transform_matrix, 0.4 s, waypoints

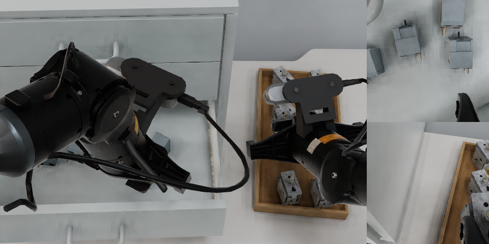R 481 -164 112, 77 15 -61, 19 -98 0, 25. L 360 45 188, 25 -12 -96, -50 -87 -2, 32. Camera -1 -3 765, 60 -1 -80, -1 -100 1
right matrix: 0.603 0.195 0.774 0.481 0.121 -0.981 0.153 -0.164 0.789 0.002 -0.615 0.112; gripper: 0.025
left matrix: 0.829 -0.500 0.248 0.360 -0.486 -0.866 -0.121 0.045 0.275 -0.020 -0.961 0.188; gripper: 0.032

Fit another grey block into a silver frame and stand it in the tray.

right matrix: 0.603 0.195 0.773 0.480 0.121 -0.981 0.153 -0.164 0.788 0.001 -0.616 0.111; gripper: 0.000
left matrix: 0.848 -0.480 0.223 0.368 -0.468 -0.877 -0.108 0.038 0.248 -0.013 -0.969 0.167; gripper: 0.033
